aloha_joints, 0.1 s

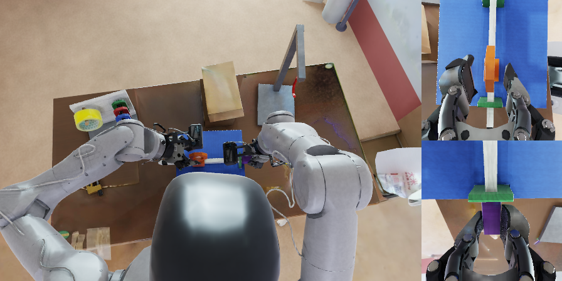R joints 49 -98 -84 -93 3 -36 -10, 419 -115 173, -3 23 -97, 99 14 0, 24. L joints 28 -37 -27 -109 22 -30 -45, 394 63 229, 13 -70 -70, -98 -17 -2, 38. Camera 74 -3 1224, 35 2 -93, 10 -99 1
[0.497, -0.650, -0.466, -1.908, 0.387, -0.528, -0.786, 0.31, 0.855, -1.704, -1.470, -1.630, 0.054, -0.632, -0.171, 0.20]

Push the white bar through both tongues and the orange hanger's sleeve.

[0.497, -0.650, -0.466, -1.908, 0.387, -0.528, -0.786, 0.60, 0.855, -1.704, -1.470, -1.630, 0.054, -0.632, -0.171, 0.00]
